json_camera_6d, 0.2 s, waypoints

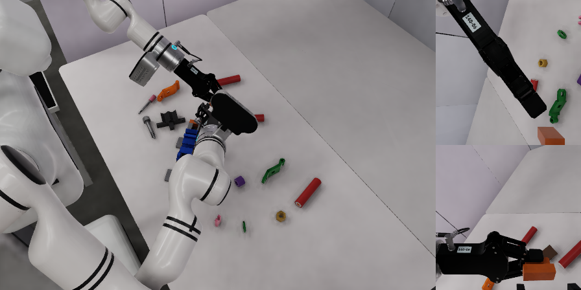R -5 -71 900, 5 -40 92, 77 60 22, 50. L 8 -112 952, 76 61 21, -48 31 82, 11. Camera 935, 0 -57 -82
{"right": {"position": [-0.005, -0.071, 0.900], "rotation": [0.635, -0.696, -0.336, 0.771, 0.597, 0.219], "gripper": 0.050}, "left": {"position": [0.008, -0.112, 0.952], "rotation": [-0.438, 0.728, -0.528, -0.478, 0.309, 0.822], "gripper": 0.011}}

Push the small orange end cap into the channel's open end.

{"right": {"position": [-0.004, -0.079, 0.908], "rotation": [0.632, -0.698, -0.337, 0.773, 0.594, 0.221], "gripper": 0.051}, "left": {"position": [0.007, -0.112, 0.952], "rotation": [-0.439, 0.728, -0.527, -0.478, 0.308, 0.823], "gripper": 0.000}}
